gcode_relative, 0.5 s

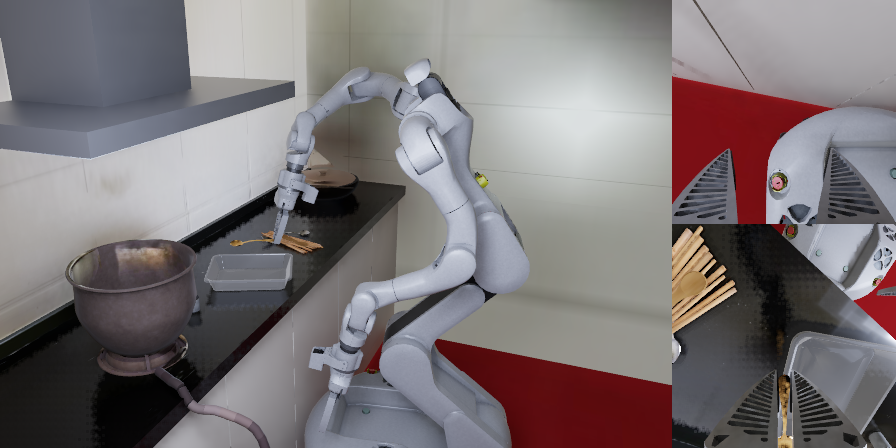R 475 -164 96, 24 17 -96, -41 91 6, 15. L 230 233 -285, 26 1 -97, 0 -100 -1, 119. Base. Camera -45 1648 832, 16 -93 -34, -99 -17 0

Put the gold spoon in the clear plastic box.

T1 G91 G1 X42.7 Y108.5 Z2.4 A7.6 B-3.4 C-15.4 S8.6
